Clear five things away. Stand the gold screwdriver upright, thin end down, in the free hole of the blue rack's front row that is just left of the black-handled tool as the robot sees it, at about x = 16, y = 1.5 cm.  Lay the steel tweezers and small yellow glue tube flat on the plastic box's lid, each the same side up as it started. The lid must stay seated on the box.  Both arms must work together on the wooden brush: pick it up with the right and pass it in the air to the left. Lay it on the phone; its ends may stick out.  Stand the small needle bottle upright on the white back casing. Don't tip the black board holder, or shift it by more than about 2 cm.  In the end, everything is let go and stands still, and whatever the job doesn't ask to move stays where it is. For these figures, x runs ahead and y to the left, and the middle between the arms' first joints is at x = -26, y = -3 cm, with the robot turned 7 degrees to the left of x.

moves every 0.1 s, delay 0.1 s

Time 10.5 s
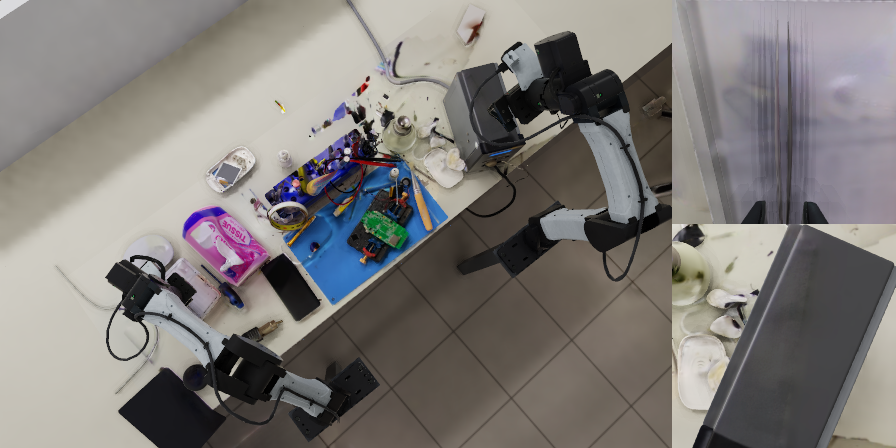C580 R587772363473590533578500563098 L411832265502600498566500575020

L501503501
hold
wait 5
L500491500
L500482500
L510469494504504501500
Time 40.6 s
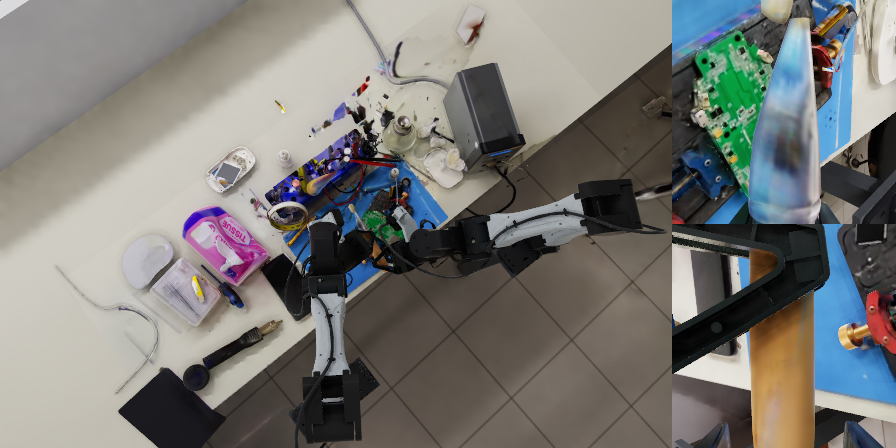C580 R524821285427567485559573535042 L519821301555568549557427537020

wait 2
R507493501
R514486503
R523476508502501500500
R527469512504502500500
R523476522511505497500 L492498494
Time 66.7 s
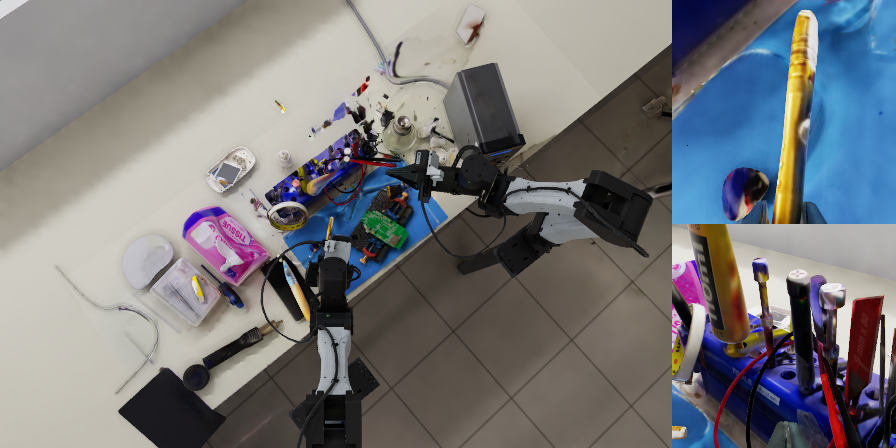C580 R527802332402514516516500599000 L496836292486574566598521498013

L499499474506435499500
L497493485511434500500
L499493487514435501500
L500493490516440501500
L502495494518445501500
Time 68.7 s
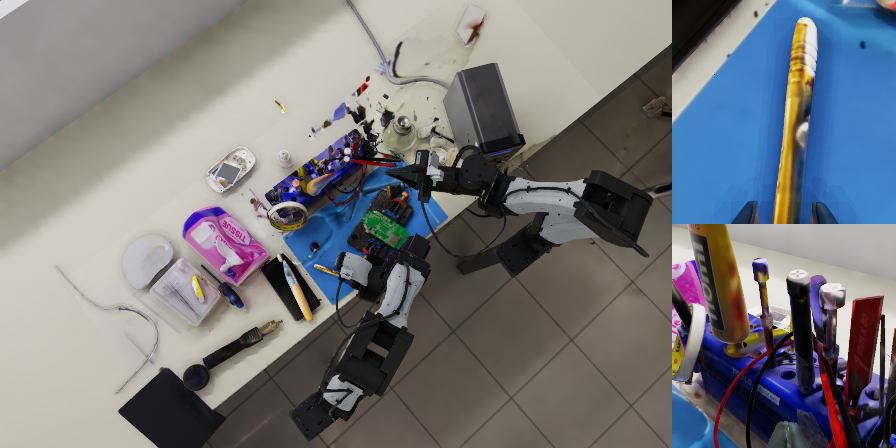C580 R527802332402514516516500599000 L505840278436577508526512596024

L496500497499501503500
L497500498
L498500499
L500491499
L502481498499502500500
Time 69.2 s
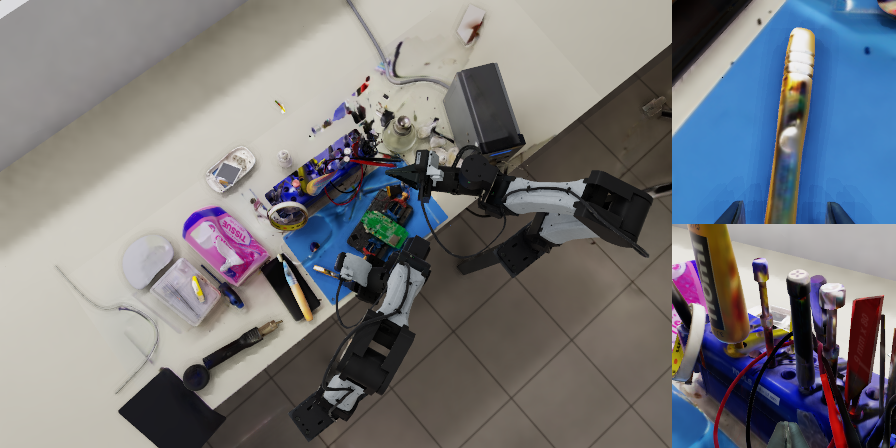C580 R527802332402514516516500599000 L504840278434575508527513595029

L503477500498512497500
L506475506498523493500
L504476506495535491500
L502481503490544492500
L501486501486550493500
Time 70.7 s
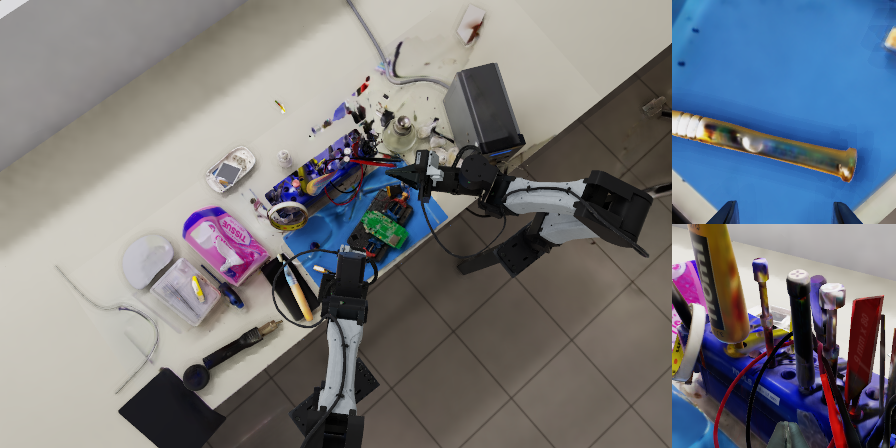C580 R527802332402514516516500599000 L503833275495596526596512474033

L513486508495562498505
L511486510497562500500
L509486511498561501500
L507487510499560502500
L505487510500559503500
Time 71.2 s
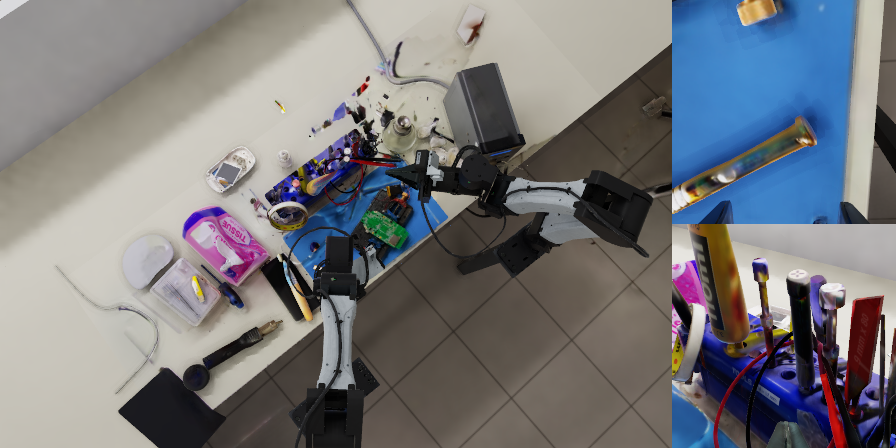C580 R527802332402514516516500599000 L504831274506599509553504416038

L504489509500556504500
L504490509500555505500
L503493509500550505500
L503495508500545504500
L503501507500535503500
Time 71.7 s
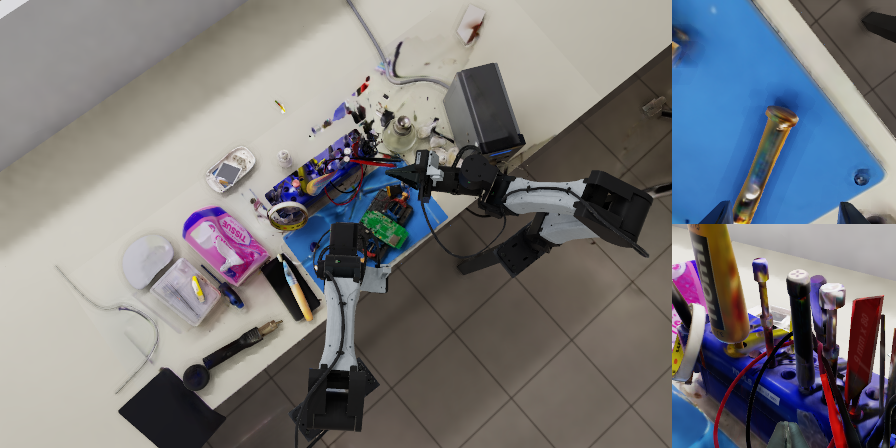C580 R527802332402514516516500599000 L503830275500600499492499400038

L503507507501527502500
L504509507501518500500
L504511505501511498500
L504508500500506497500
L504504499500504497500
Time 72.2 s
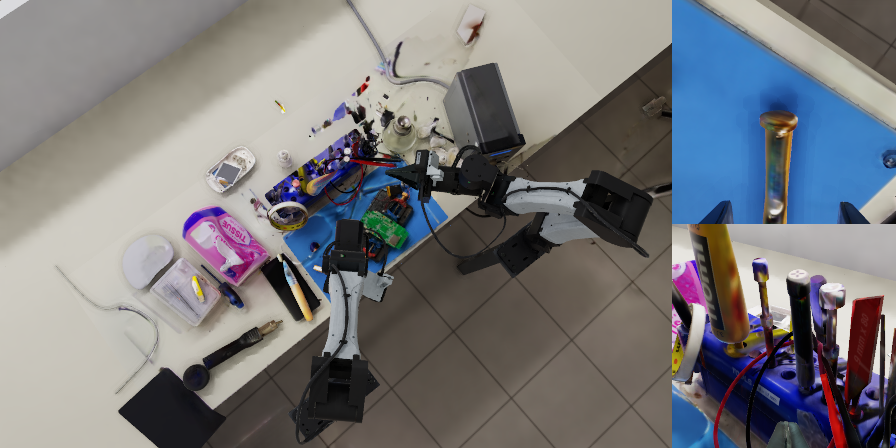C580 R527802332402514516516500599000 L503834276495600498466497406038

L505500501501503497500
L505499502501502497500
L505499501501502496500
L505499501501502496500
L505499501501502496500
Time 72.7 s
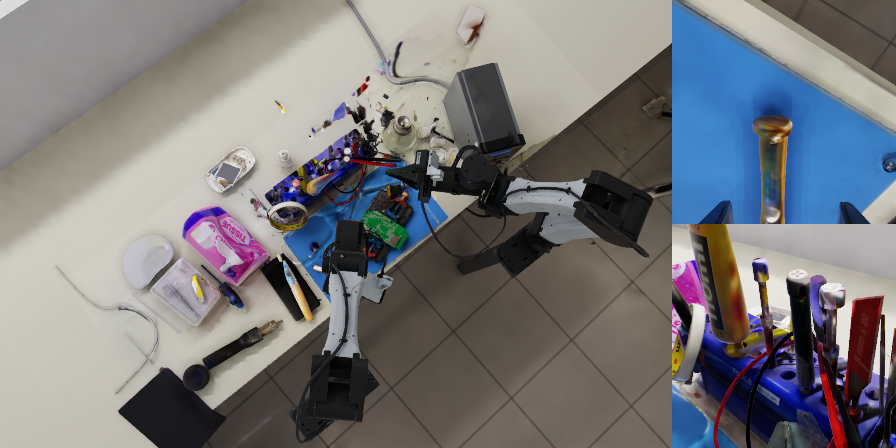C580 R527802332402514516516500599000 L503835276495600498465497407038

L505499501500501497500
L503499500
L502499500
hold
hold
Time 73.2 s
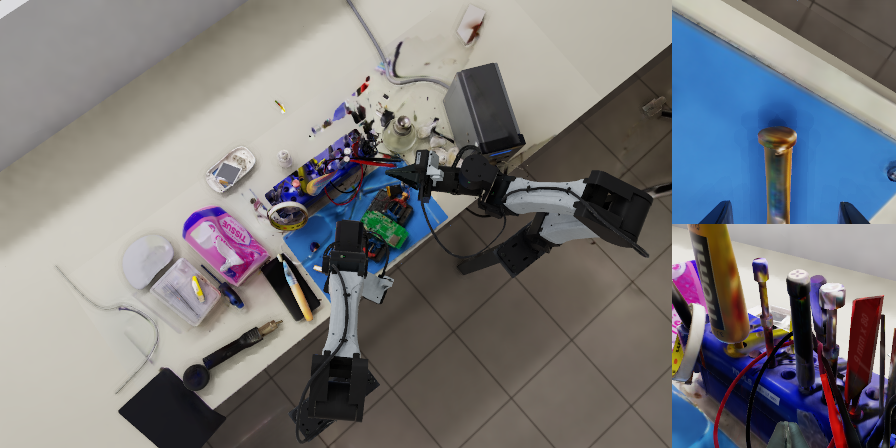C580 R527802332402514516516500599000 L504835276498600498463498407038

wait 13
L503504501
L506509500501501500500
L505515499
L504521495
L502521493
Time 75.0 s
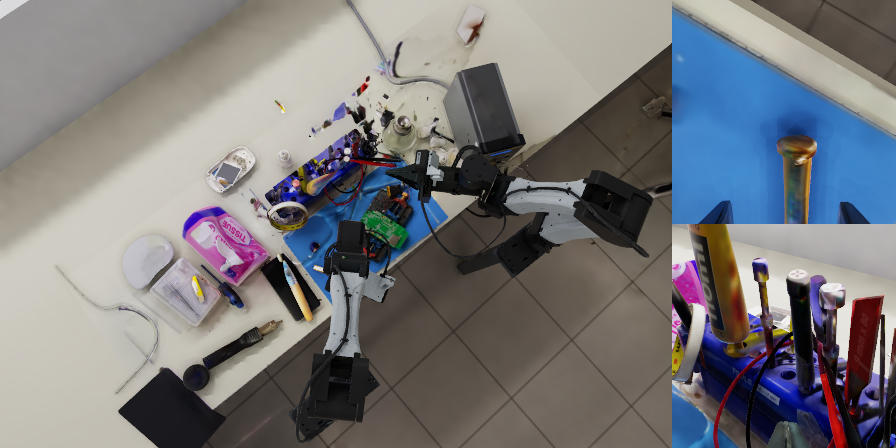C580 R527802332402514516516500599000 L505837277498600502462501407038

L502520493496500500500
L502515493496500500500
L502511494497500500500
L502509494
L502508494
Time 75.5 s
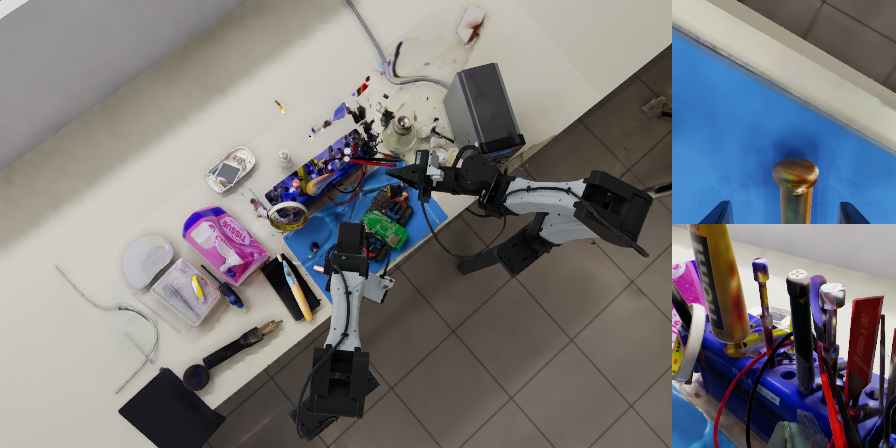C580 R527802332402514516516500599000 L505840277498600501462500408038

L502508494
L502508494
L501507495
L501504497
L501502499
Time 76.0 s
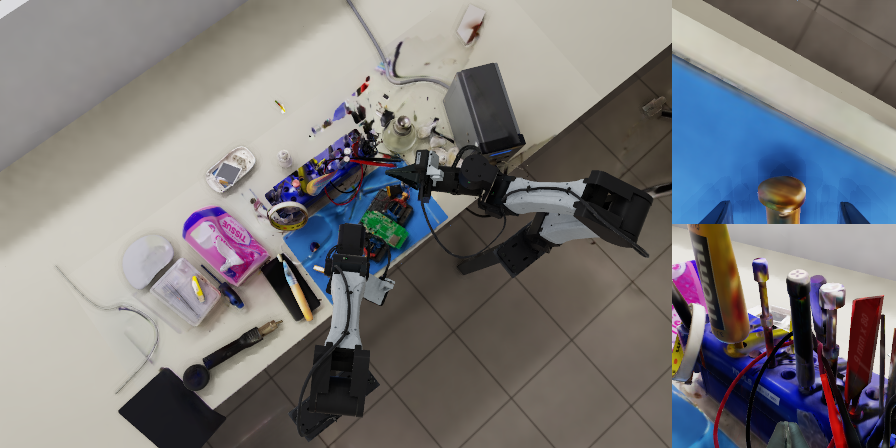C580 R527802332402514516516500599000 L505842276498600499462499408038

hold
hold
L500500500500499500495
L500500500500500500495
L500500500500500500492
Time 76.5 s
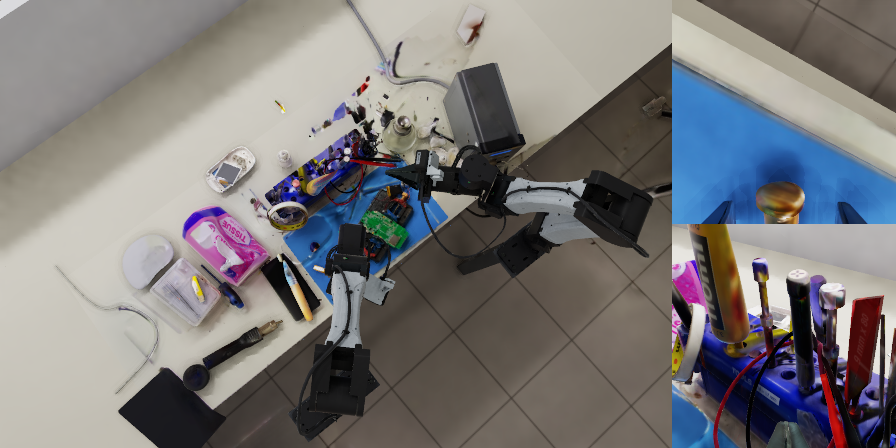C580 R527802332402514516516500599000 L505842275498600499462498407035

L500500500500500500492
L500500500500500500492
L500500500500500500492
L500500500500500500492
L500500500500500500492
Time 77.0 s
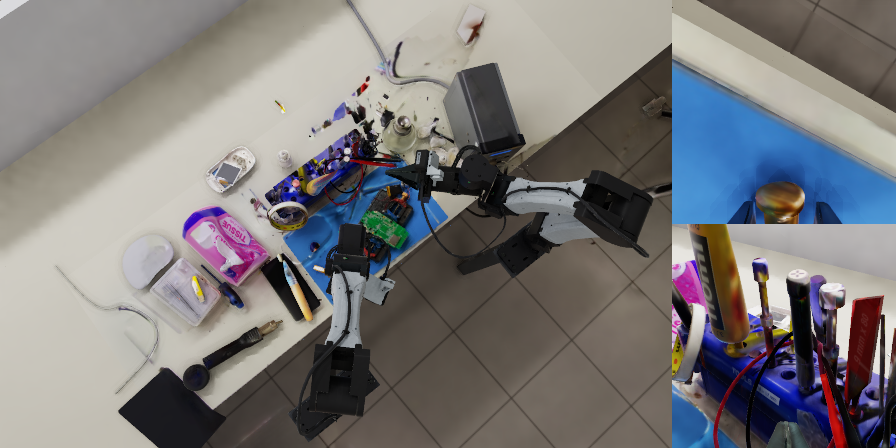C580 R527802332402514516516500599000 L505842275498600499462498407020

L500500500500500500492
L500500500500500500493
L500500500500500500495
L500500500500500500495
L500500500500500500495
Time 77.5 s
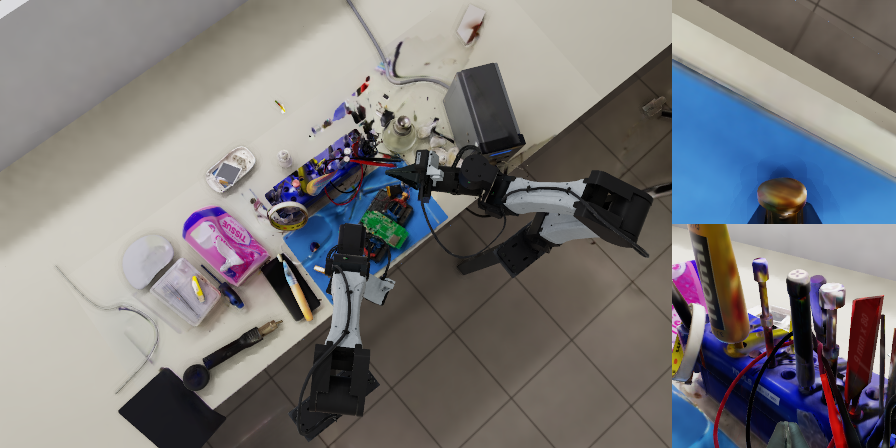C580 R527802332402514516516500599000 L505842275498600499462498407010

L500500500500500500495
L500489500500500500506
L500477500
L500471502
L501468510505500500500
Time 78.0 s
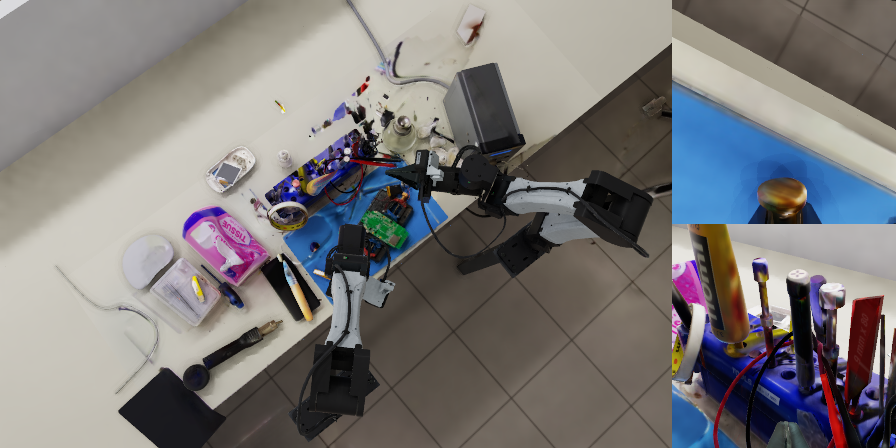C580 R527802332402514516516500599000 L505841273498600495462494408010

L502473512506500499500
L501479511506500499500
L501484509505500500500
L500485508505500500500
L500485508505500500500
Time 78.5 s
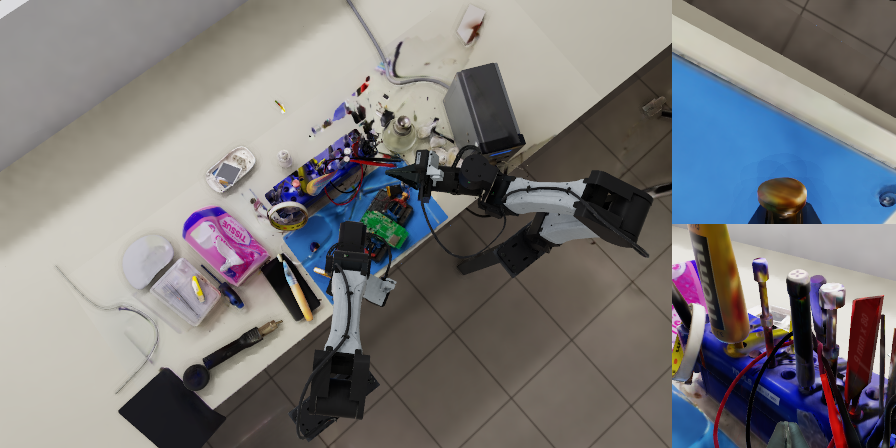C580 R527802332402514516516500599000 L505837274498600495462495408010

L500485508505500500500
L500488507504500500500
L500493504
L499497501
hold
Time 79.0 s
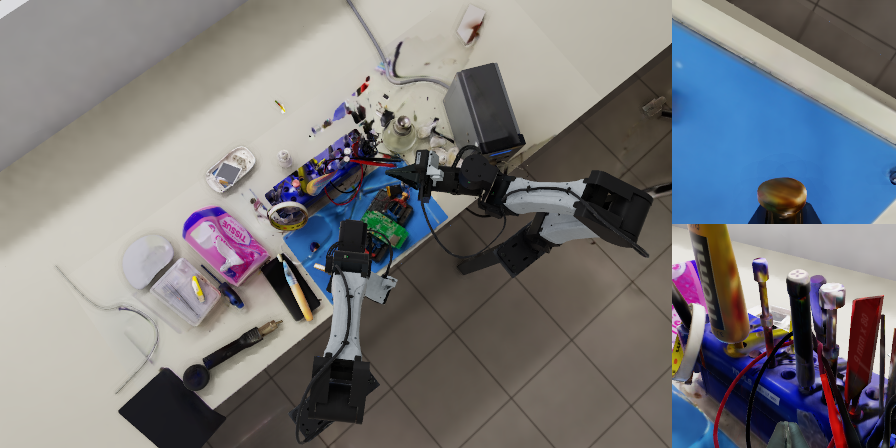C580 R527802332402514516516500599000 L506834276498600499462498407010

hold
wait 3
L500498504504496498500
L500495507507492495500
L501491513512483490500
L502491516516476485500
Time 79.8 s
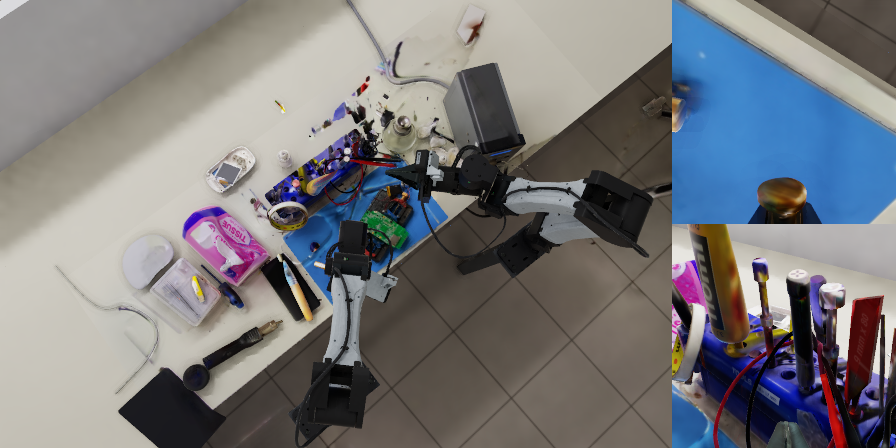C580 R527802332402514516516500599000 L506831278500600506465505406010

L502491515517470481500
L504491514517468479500
L505491515518466477500
L505492514517466476500
L503493513516465475500
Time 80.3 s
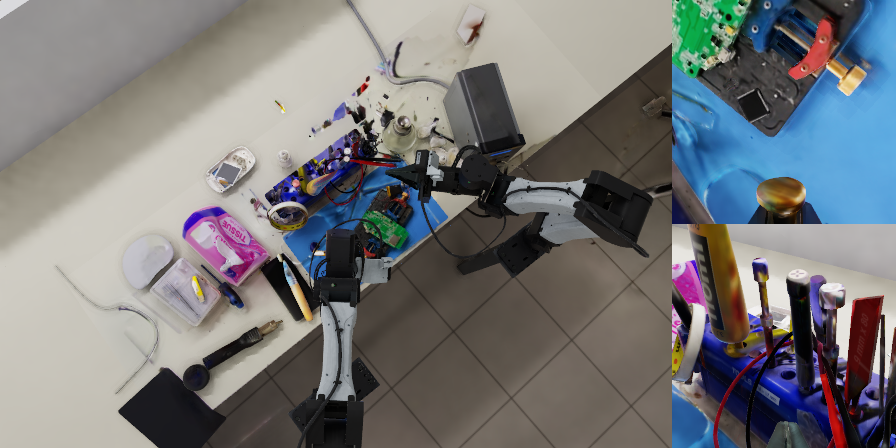C580 R527802332402514516516500599000 L507823290512590542504542409010

L502494514516465474500
L501495514516465474500
L500496514516465474500
L499497514516464475500
L497498515516463475500
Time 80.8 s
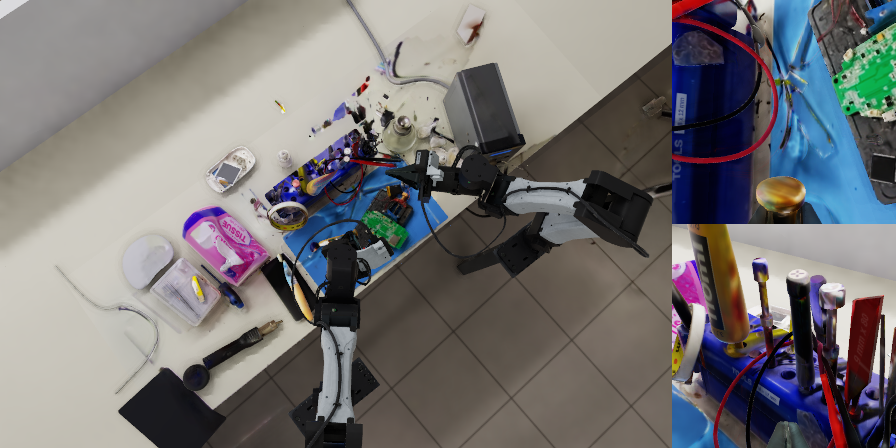C580 R527802332402514516516500599000 L509814301512564576553560440010

L493498515516462475500
L490500516516461476500
L487505516515461477500
L485508516515460477500
L483506515516460478500
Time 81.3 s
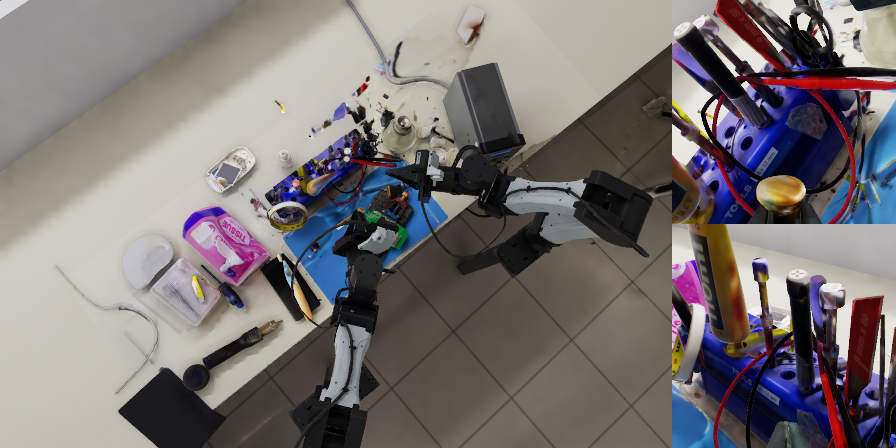C580 R527802332402514516516500599000 L512804312494534594586549488010

L482502516518460478500
L482493519521461479500
L482488520523461480500
L481491518523465483500
L481495517522468486500
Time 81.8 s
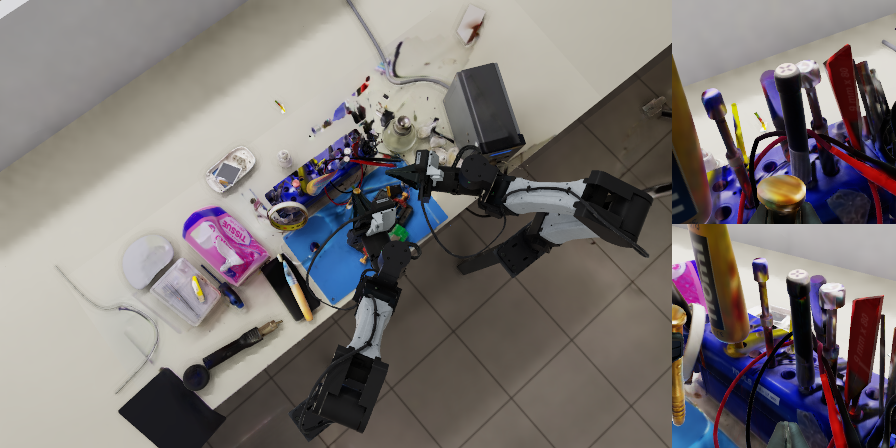C580 R527802332402514516516500599000 L510799322460514591591519537010

L478501516519476495500
L478506516516483502500
L480514512507490508500
L483519510499493511500
L487516506496495509500
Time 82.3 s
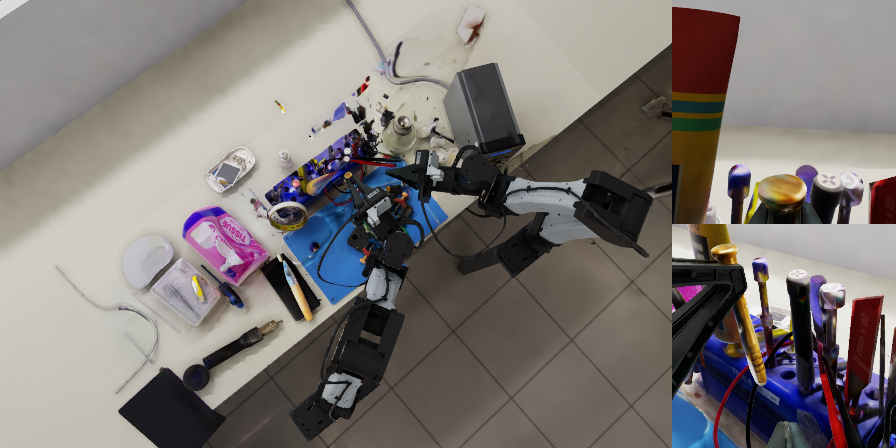C580 R527802332402514516516500599000 L505794329441490580581493559010

L493513505495497507500
L495512503495498505500
L495512502496498504500
L495513502496499503500
L495513502497499503500
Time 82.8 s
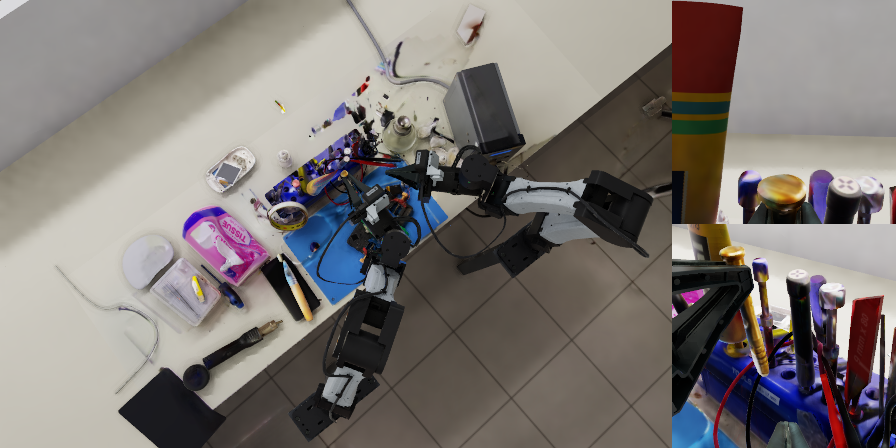C580 R527802332402514516516500599000 L504795330439488579579498561010

L496511502497499503500
L498507501498500502500
L499503500
hold
hold
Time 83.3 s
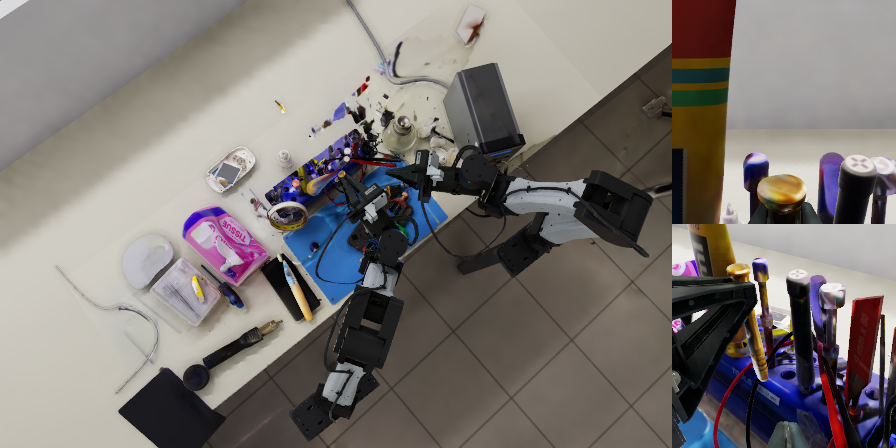C580 R527802332402514516516500599000 L503798331439489578579501562010

hold
hold
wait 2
L500503504498500501500
L500504510497499503500
L498504513497499503500
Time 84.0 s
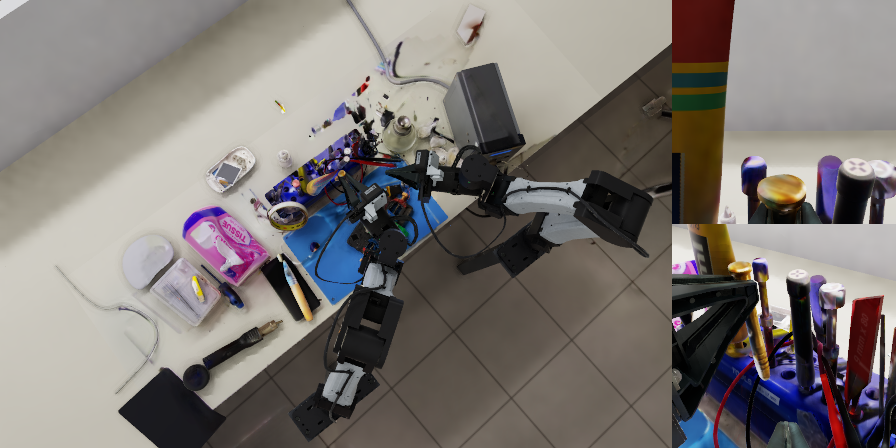C580 R527802332402514516516500599000 L503798331439489579579501561010

L496502516497500503500
L495498515
L495496514
L499497511
L501497508
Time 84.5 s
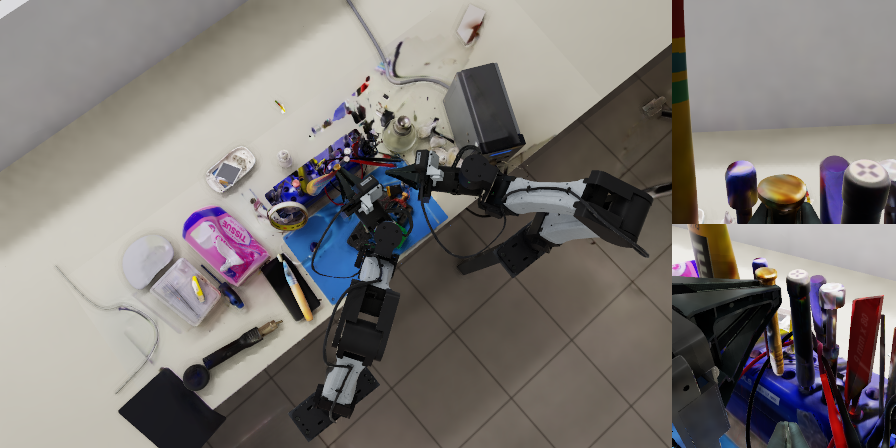C580 R527802332402514516516500599000 L500799335439490578578506562010

L503497506
L502497505
L502497504
L502497504
L501498503
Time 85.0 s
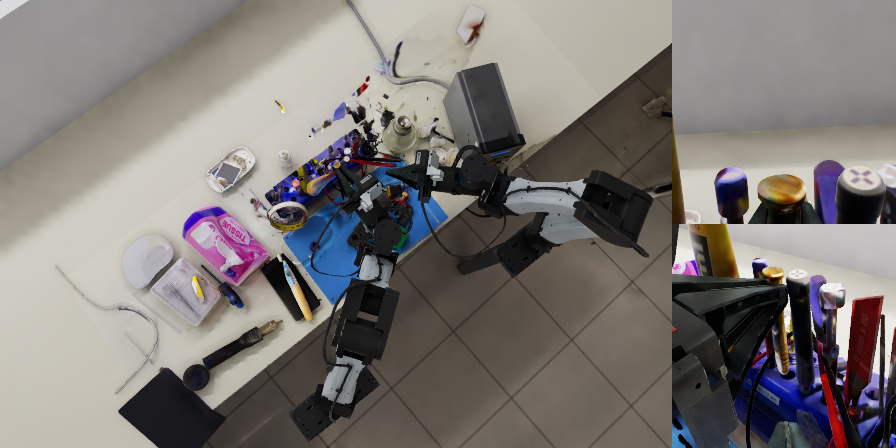C580 R527802332402514516516500599000 L500799336439489579579506561010

L501499502
hold
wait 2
L501501500
L502501501
L501504501
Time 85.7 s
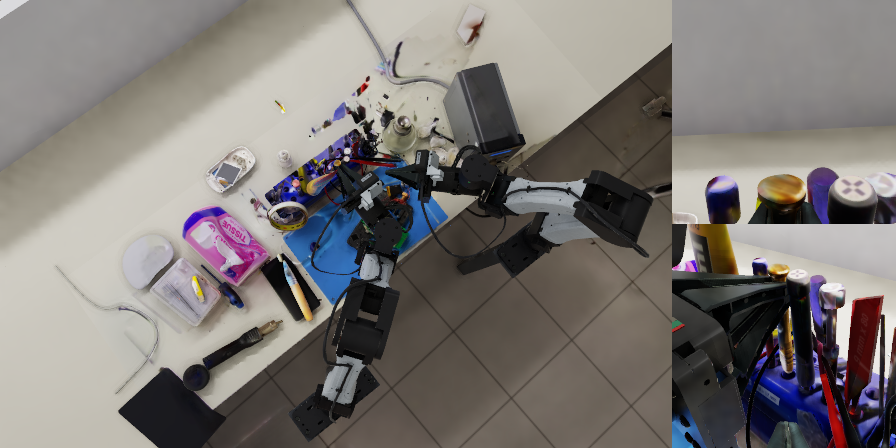C580 R527802332402514516516500599000 L500799337439489579579506561010

L501505500
L501507500
L500507499
L500507499
L500507499
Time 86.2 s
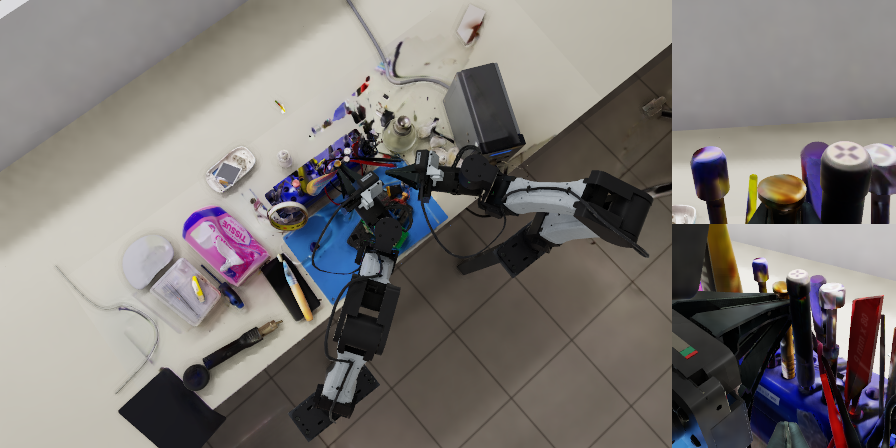C580 R527802332402514516516500599000 L500802337439490579579507561010

L501506499
L500506499
L500506500501500498500
L500507500
L500510500
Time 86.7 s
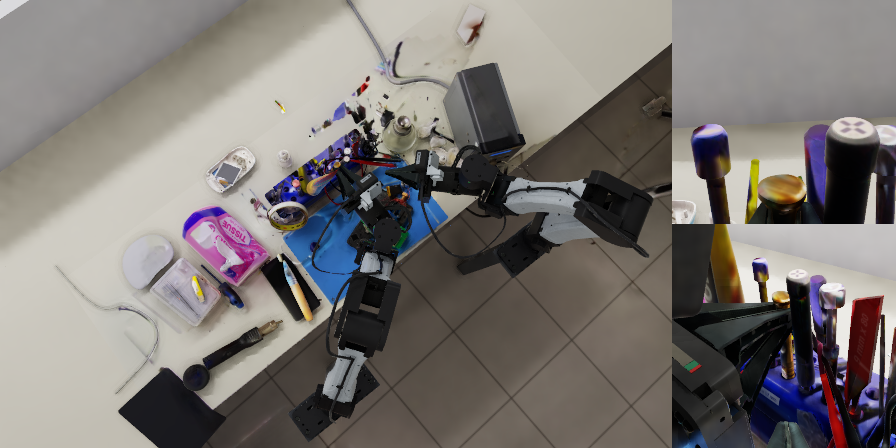C580 R527802332402514516516500599000 L500804337439490578578506562010

L500512500499500497500
L500513500499501497500
L499515501498501497500
L499518501497501497500
L500518501497501498500
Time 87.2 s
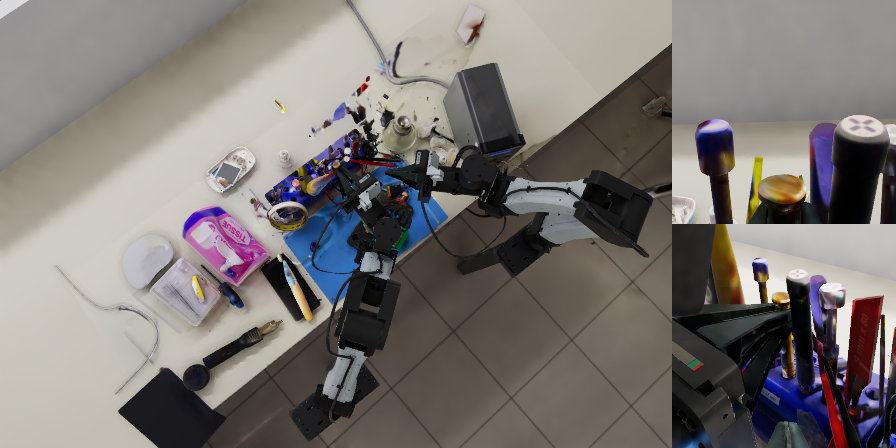C580 R527802332402514516516500599000 L500804338438490578578504563010

L500520501497501498500
L500522501496501498500
L500523501495502498500
L500525501495502498500
L501526501495502498500
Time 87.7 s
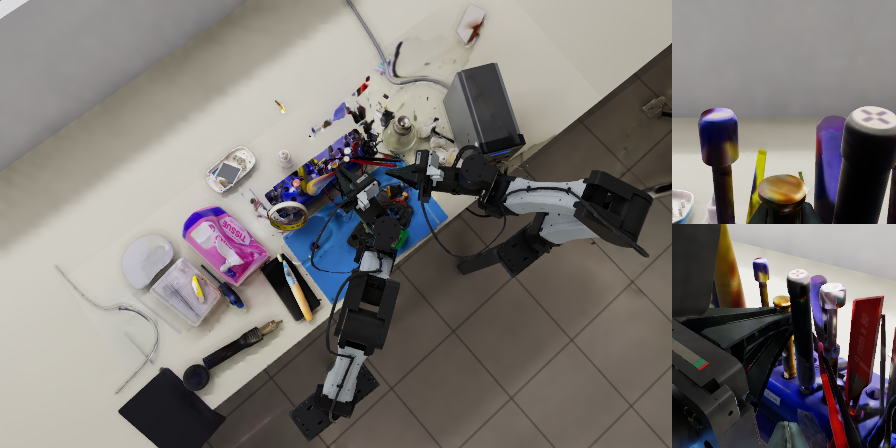C580 R527802332402514516516500599000 L499805338437491577578501563010

L501525501494502498500
L501525500495502498500
L501522500496502498500
L502519499496502499500
L502515499497501499500
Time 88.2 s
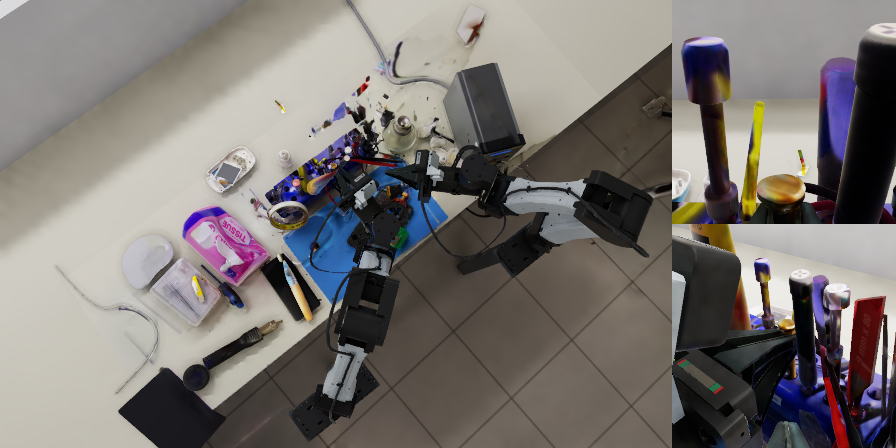C580 R527802332402514516516500599000 L499811339437496578578502563010

L502512498
L502511498
L502508498
L502507498
L502507498
